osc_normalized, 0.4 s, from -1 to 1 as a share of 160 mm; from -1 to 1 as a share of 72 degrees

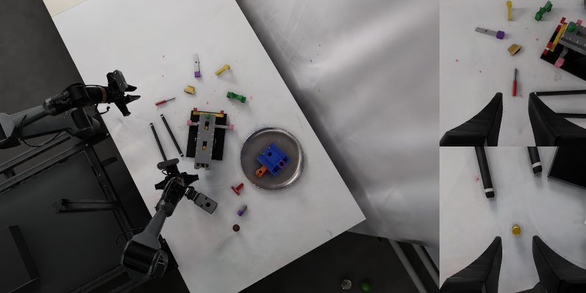R 215 -56 55, 6 25 -97, 96 -27 -1, 34. L 231 276 206, 67 -5 -74, -8 -100 -1, 29. Camera 310 -223 1442, 8 14 -99, 88 -48 0

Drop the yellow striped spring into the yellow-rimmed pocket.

[0.008, 0.023, -0.065, 0.000, 0.000, 0.000, 0.33, -0.002, 0.001, -0.003, -0.002, -0.001, 0.001, 0.42]
